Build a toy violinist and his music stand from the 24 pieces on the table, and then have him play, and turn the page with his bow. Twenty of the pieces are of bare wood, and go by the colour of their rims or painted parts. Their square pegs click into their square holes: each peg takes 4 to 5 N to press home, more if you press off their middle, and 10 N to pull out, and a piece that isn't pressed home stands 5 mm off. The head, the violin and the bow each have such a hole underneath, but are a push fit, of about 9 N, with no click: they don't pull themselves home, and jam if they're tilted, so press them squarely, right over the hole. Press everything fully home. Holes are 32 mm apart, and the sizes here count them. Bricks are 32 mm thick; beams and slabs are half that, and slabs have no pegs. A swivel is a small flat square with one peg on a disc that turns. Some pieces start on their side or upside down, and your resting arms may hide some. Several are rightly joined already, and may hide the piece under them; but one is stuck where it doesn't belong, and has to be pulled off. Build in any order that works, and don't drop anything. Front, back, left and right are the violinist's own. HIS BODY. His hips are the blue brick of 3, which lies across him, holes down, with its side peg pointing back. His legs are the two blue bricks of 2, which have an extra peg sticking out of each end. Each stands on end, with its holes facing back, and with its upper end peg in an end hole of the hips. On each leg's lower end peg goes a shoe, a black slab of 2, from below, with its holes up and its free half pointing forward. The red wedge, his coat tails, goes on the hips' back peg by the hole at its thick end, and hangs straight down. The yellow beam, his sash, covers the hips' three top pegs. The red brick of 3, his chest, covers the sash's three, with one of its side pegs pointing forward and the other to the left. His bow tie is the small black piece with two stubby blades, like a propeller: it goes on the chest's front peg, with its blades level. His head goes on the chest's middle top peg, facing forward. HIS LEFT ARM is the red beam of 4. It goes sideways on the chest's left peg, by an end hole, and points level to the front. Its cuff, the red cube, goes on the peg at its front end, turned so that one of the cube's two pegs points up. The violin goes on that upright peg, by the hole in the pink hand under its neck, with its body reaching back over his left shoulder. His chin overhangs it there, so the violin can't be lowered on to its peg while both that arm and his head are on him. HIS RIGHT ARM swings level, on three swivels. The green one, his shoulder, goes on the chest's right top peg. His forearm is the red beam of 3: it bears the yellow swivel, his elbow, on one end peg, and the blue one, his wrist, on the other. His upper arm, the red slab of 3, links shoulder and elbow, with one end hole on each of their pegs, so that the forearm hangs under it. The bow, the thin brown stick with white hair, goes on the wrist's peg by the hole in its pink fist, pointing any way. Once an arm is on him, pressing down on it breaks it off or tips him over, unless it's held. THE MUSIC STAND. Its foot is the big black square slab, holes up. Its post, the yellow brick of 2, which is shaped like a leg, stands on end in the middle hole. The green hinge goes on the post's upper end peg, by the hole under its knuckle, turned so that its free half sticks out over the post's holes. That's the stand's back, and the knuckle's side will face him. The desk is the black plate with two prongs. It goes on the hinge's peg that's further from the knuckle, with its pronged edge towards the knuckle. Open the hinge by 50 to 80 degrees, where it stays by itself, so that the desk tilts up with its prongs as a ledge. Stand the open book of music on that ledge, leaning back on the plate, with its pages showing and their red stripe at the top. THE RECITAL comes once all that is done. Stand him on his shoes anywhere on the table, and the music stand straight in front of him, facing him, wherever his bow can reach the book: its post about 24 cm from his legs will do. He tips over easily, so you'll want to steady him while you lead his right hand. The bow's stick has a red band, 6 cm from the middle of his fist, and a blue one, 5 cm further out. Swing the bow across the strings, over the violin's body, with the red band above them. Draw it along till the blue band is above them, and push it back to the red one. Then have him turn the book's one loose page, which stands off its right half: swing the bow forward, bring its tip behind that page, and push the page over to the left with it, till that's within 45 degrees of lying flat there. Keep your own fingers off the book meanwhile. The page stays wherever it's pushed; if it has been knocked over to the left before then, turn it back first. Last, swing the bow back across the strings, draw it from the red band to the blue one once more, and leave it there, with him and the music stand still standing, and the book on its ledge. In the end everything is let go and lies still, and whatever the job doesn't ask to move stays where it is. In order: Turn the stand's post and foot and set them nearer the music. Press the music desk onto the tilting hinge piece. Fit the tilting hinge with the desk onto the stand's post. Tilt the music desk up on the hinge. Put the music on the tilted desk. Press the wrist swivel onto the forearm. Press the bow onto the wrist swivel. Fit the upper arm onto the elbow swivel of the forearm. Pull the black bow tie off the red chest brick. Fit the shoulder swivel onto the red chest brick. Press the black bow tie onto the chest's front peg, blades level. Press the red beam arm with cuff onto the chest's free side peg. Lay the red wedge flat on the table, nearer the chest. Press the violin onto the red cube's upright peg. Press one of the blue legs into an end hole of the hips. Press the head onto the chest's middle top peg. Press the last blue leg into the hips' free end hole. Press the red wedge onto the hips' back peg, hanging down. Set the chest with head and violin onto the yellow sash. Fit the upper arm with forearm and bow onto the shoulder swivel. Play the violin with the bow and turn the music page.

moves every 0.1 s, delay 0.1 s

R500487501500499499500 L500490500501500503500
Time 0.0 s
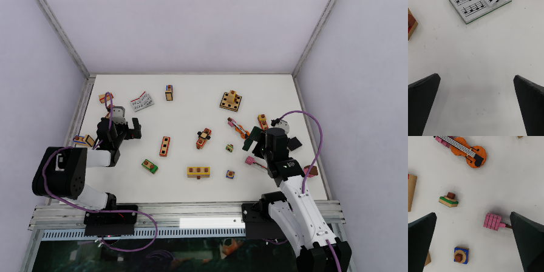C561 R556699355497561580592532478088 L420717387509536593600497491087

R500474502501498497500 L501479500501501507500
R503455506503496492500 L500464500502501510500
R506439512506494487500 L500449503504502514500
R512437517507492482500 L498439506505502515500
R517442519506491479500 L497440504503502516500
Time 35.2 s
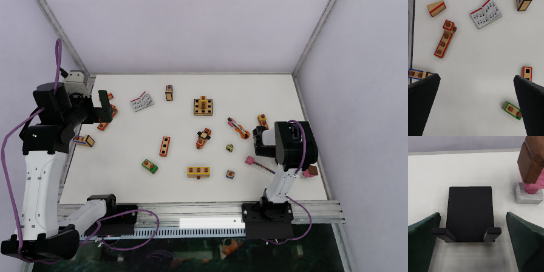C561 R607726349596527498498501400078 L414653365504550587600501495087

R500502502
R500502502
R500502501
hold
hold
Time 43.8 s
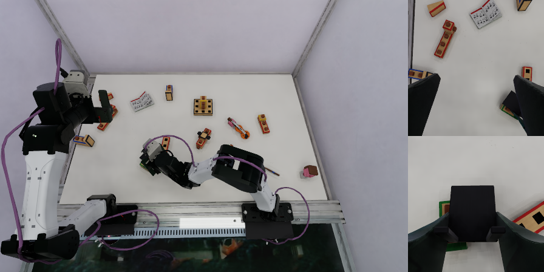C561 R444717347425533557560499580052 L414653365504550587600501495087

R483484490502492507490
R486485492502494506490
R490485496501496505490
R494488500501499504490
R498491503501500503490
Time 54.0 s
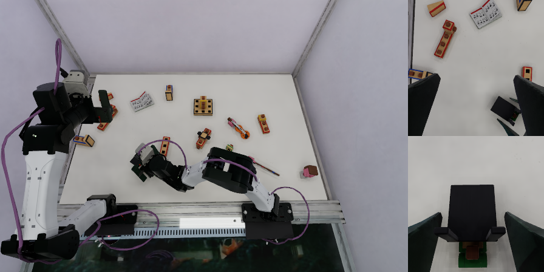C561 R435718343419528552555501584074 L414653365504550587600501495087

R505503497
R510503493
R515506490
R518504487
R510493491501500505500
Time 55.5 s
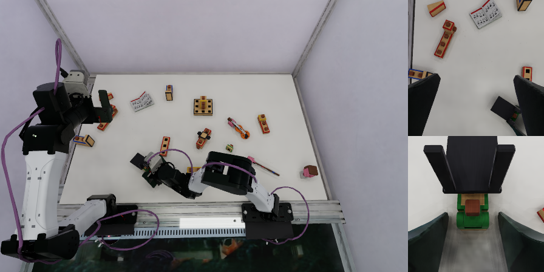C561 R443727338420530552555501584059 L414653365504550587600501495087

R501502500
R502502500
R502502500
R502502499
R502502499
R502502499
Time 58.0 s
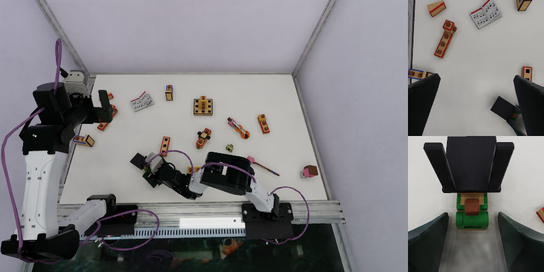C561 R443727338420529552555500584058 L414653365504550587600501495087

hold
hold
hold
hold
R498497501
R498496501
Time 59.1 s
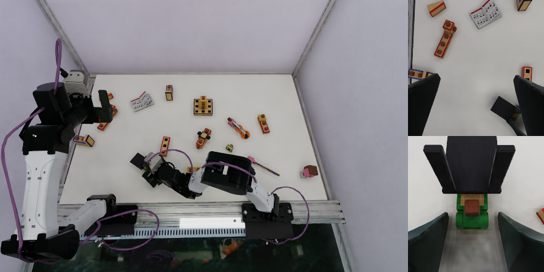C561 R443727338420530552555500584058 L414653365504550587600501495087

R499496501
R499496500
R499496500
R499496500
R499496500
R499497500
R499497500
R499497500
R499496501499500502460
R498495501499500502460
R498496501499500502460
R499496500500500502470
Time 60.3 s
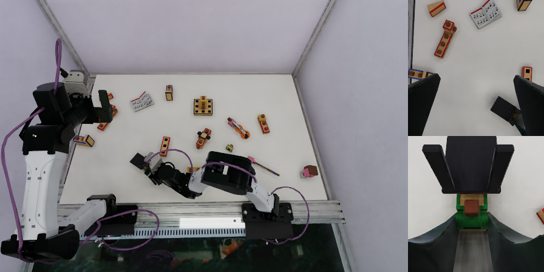C561 R443727338420530552554500584031 L414653365504550587600501495087

R499491500500500502470
R499486500500500502470
R499480501
R498474501
R497469501500500504490
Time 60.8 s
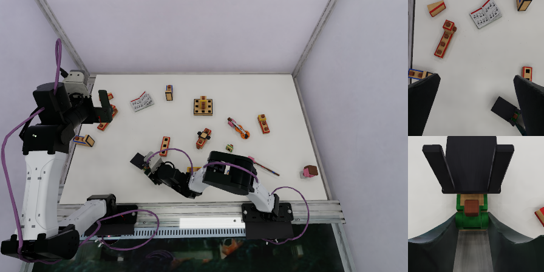C561 R443725338420531552554500584031 L414653365504550587600501495087

R497467501500500504490
R501460507500504503490
R504453514499507503490
R513449531499514503490
R521447547499521503490
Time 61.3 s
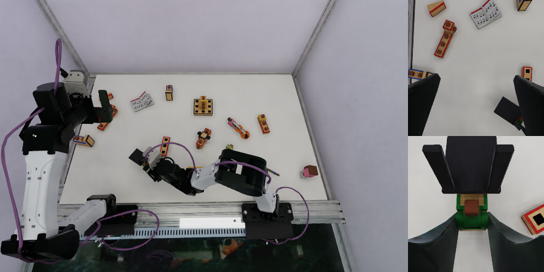C561 R445714339421532553556500583031 L414653365504550587600501495087

R527459553499524502490
R529472551498524501490
R527482545498522500490
R519489531498516500490
R518485531499516501490
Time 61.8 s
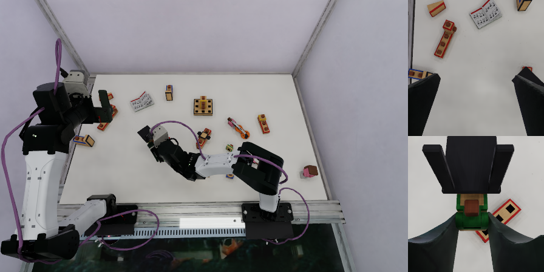C561 R453702357436532570574501567031 L414653365504550587600501495087

R518481534500517503490
R521476541501519504490
R517477534502517505490
R518478535502517504490
R519481535502517504490
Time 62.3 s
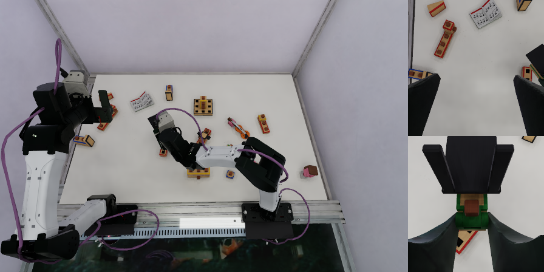C561 R461699369450534580585500553031 L414653365504550587600501495087

R521479541502519504490
R518483535502516504490
R520488535501517502490
R519494534501517501490
R522496540500519501490
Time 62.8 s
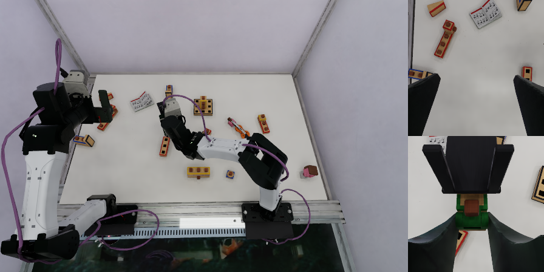C561 R467692381464532588593502538031 L414653365504550587600501495087

R518500534501516501490
R521504535500517500490
R521506535500517499490
R521503540500519500490
R519503535501516500490
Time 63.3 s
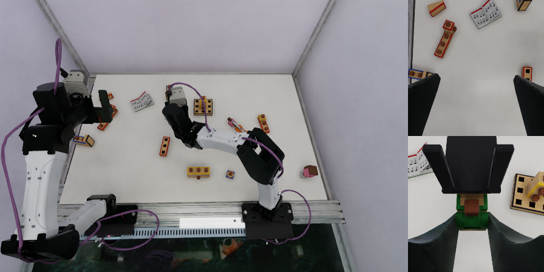C561 R474690394479531593598502521031 L414653365504550587600501495087

R522505535501517500490
R522506535500517499490
R523505540501519500490
R520506534501517500490
R523509533501517499490
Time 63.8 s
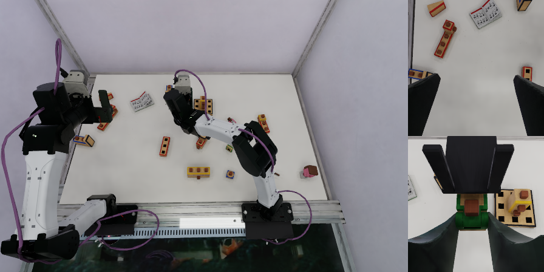C561 R482688408496530595600503503031 L414653365504550587600501495087

R523511534501518499490
R524511539501519499490
R526515541501520499490
R527518536501519498490
R523520530501517498490
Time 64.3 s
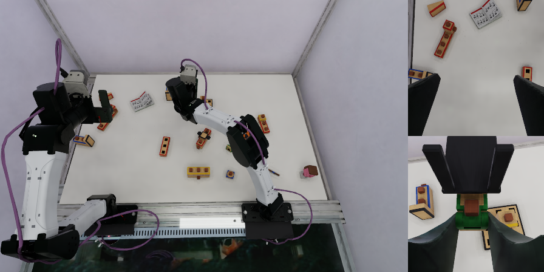C561 R489688422514528595599503485031 L414653365504550587600501495087

R517518520500513498490
R512518514501510499490
R509519510501508499490
R508519509501508499490
R506519510502507500490
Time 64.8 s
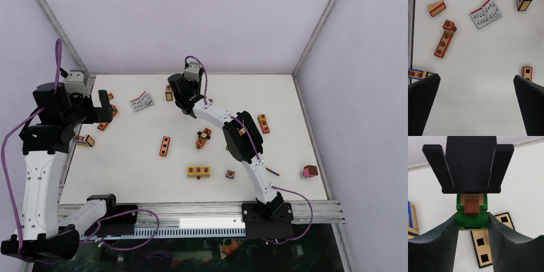C561 R494693428524529593597501475031 L414653365504550587600501495087

R506517510502507500490
R507516509502507500490
R506513509503506501490
R505513509503506501490
R504511508503506501490
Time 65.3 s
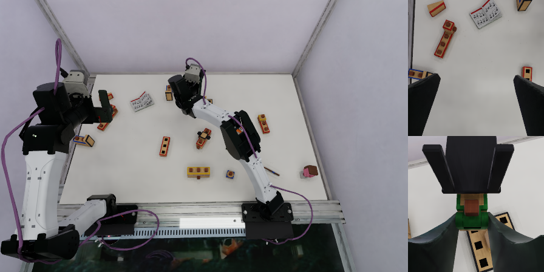C561 R496697430527529592596500472031 L414653365504550587600501495087

R503509507503505501490
R503507506503505501490
R503506505503505501490
R503505505503505501490
R503505505503504501490
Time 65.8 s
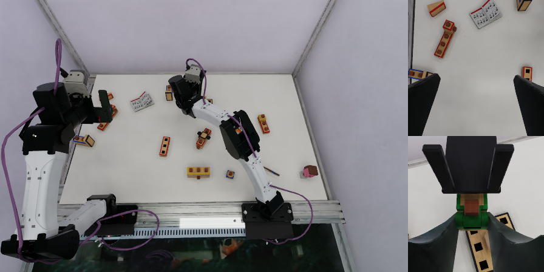C561 R496698431528529591596500471031 L414653365504550587600501495087

R502506504503504500490
R502504503502503500490
R501502501
hold
R499496500
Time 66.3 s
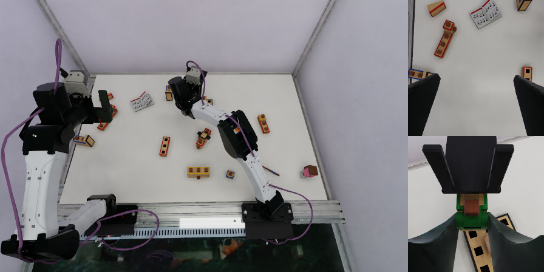C561 R497701432532527591594500467031 L414653365504550587600501495087

R499497500
R498498500
R499498500
hold
hold
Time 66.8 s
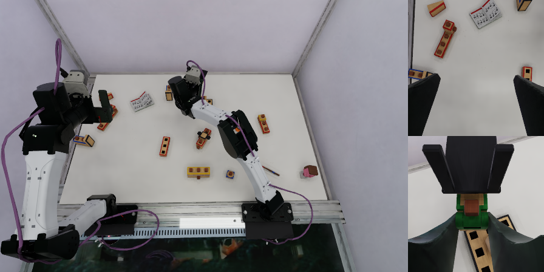C561 R497700432532526591594501467031 L414653365504550587600501495087

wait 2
R501492497500498503490
R503483494501498507490
R506475491502495508490
R508468487503492509490
R509465486503489507490
R507464488505486506490
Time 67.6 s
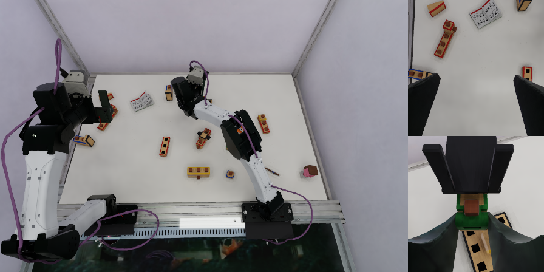C561 R499698430529528591595504469031 L414653365504550587600501495087

R504476488503482502490
R503489487502478497490
R502502488500477493490
R500508490501478492490
R497505493502481493490
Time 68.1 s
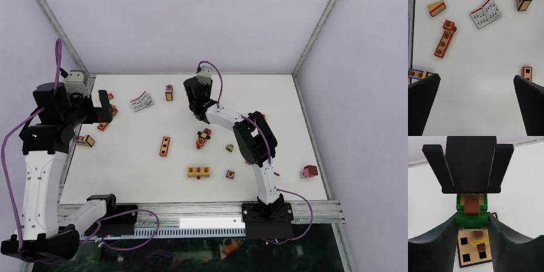C561 R504695425514528595599505484032 L414653365504550587600501495087

R494502495503485496490
R493497496503489499490
R494494497504492501490
R497496497503494501490
R498499496503495500490
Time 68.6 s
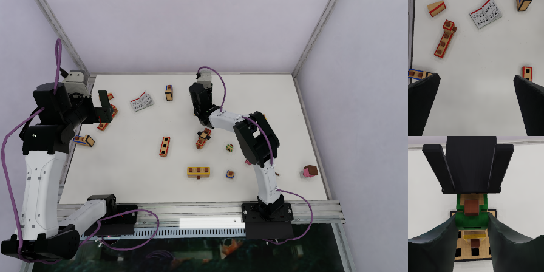C561 R503700424504528596600500495032 L414653365504550587600501495087

R499501496502495500490
R499503496502496500490
R499502496501496500490
R499501496501496500490
R499501496501496500490
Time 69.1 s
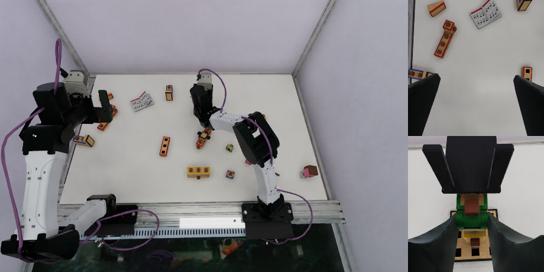C561 R503700424503527596600501496032 L414653365504550587600501495087

R499501496500496499490
R499501497500496499490
R499500497500496499490
R499499497500497500490
R500497498
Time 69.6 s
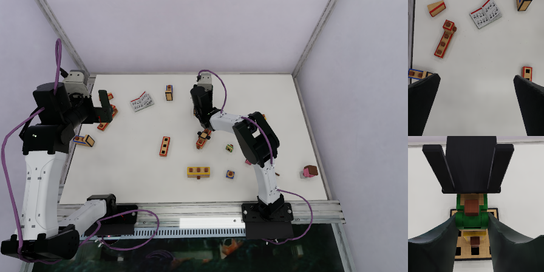C561 R503702423502527596600500498032 L414653365504550587600501495087

R499493499
R499492500
R500492500
R500495500
hold
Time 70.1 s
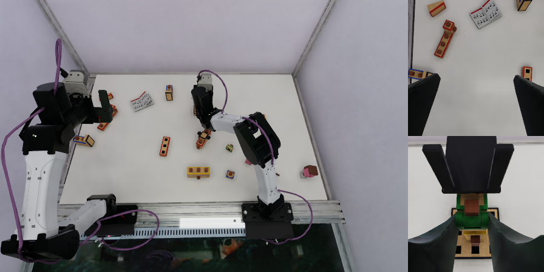C561 R503701423500526596600501500032 L414653365504550587600501495087

R501502500
R501503500
R501503500
R502504500500500499490
R503505501
R502507501
R501509501
R500508501
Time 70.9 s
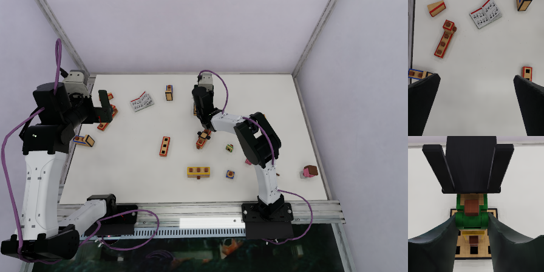C561 R504700423500526597600501500032 L414653365504550587600501495087

R499510501
R499510501
R499510501
R499512500
R499512500
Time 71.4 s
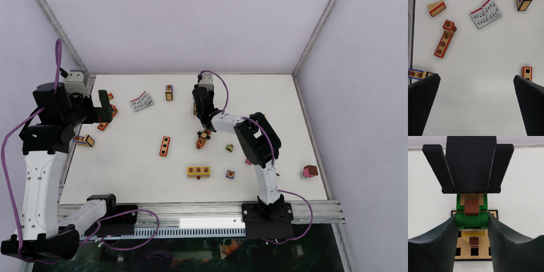C561 R504700423500525597600502500032 L414653365504550587600501495087

R499513500
R499512500
R499512500
R499512500
R499512500
R500512500
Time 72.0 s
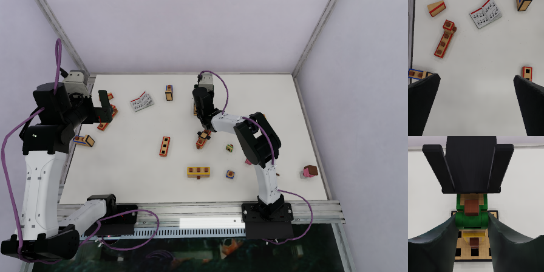C561 R504700423500524597600502500032 L414653365504550587600501495087

R500509500
R500504500
R499499500
R499498500
R500498500
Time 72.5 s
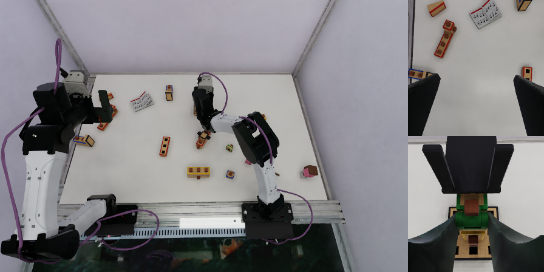C561 R504703423500526597600500500032 L414653365504550587600501495087

R499498500
R500498500
R500498500
R499498500
R499498500
R500498500
hold
R500499500
R500500500
R500501500
hold
R500503500
R500504499
R500505499
R500506499
R500507499
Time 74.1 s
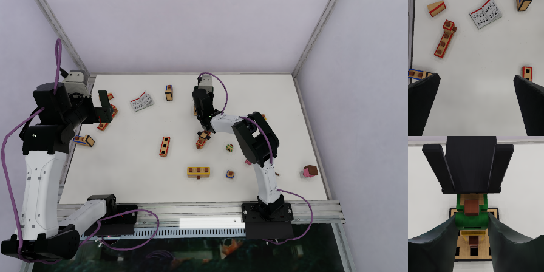C561 R504703423500525597600501500032 L414653365504550587600501495087

R500508499
R500510499
R500511499
R500511499
R500510499
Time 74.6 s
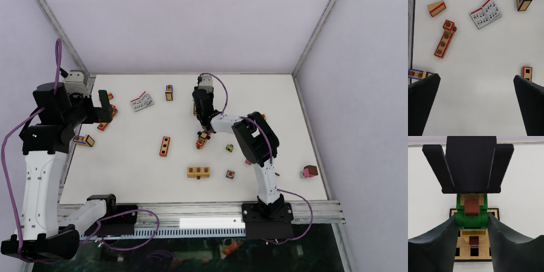C561 R504703423500525597600501500032 L414653365504550587600501495087

R500509499
R500508499
R500508499
R500508499
R501506499
R501506499
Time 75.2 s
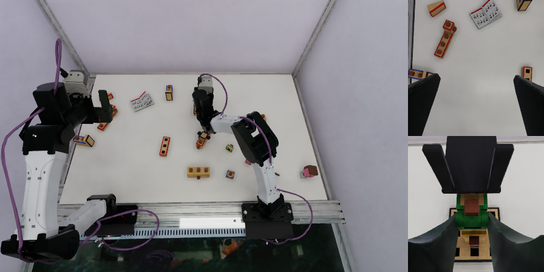C561 R503704423500524597600501500032 L414653365504550587600501495087

R501506499
R501505499
R501505498
R501505498
R501505498
R501505499
R501505499
R501505499
R500499499
R500492500497500499490
R501491499
R502490498
R501490498
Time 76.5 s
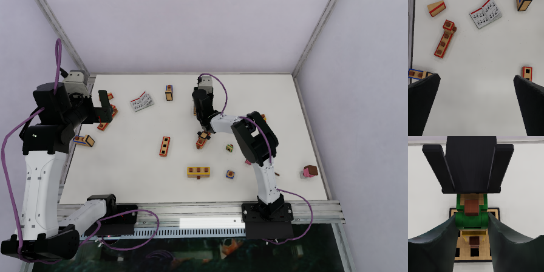C561 R503704424500525597600501500032 L414653365504550587600501495087

R501490498
R501492498
R501494498
R501495498
R501496498
R501497498
R501497498
R501497498
R501497498
R501497498
R501497498
R501497498
R500497499
